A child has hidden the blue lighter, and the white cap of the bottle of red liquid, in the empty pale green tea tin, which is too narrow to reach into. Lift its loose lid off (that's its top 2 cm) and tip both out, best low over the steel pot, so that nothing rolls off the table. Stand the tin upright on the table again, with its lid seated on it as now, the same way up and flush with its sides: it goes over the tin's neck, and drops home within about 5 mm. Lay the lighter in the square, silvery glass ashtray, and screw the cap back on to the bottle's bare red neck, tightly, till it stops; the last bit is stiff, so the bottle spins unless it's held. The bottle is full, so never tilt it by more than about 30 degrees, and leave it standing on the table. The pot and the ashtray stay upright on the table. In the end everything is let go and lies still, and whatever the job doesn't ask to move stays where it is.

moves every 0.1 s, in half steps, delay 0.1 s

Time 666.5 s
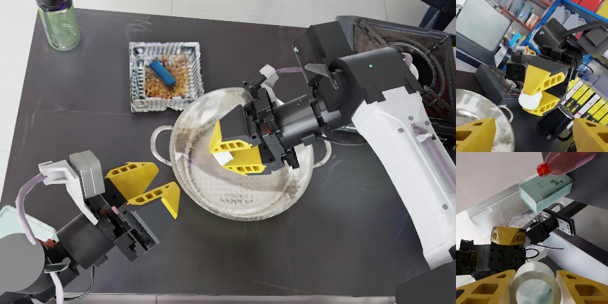C564 R517651317415547477552580471029 L502646308575483564543439433058

R486458462495504514500 L523522492517516508500
R486464464497502511500 L517514493516514506500
R491466467499502511500 L514514492516512504500
R491466467501502510500 L513514493514512505500
R496464470503502510500 L511516493510510506500
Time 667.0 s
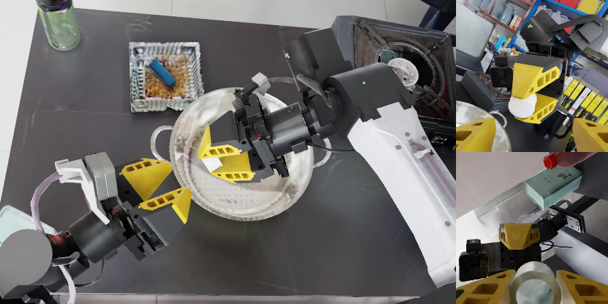C564 R513651315414545477550580468029 L506647308579477556538446425058

R496464470503500510500 L509514494509508504500
R497466472503500510500 L507510494509508504500
R500468475504500509500 L505514497507506504500
R504466476504500509500 L501512496505504505500
R506464478504500509500 L501512496503504505500
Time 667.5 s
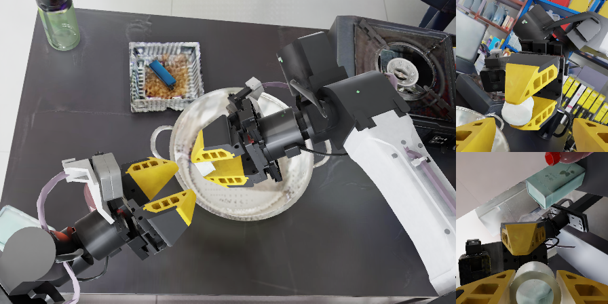C564 R512651313414545477550580466029 L507647308581474553535449421058

R506464478506500509500 L499510496
R506464478506500509500 L499510496
R506464478507500511500 L499510496
R507466480507500511500 L499510496
R507466480506500509500 L499510496
